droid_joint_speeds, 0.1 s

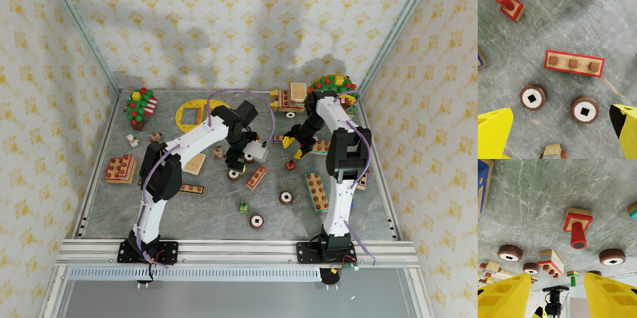R joints 3 125 106 -86 -26 52, 359 -207 95, -27 42 -87, -79 -61 -5, 50. L joints -38 122 110 -66 17 71, 312 -35 122, -5 -34 -94, -91 39 -10, 92. Camera -165 3 954, 49 -1 -87, 0 -100 1

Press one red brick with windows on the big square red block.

[0.00, 0.00, 0.01, -0.01, 0.00, 0.00, 0.46, -0.14, 0.36, 0.48, -0.27, -0.04, 0.16, 0.00]
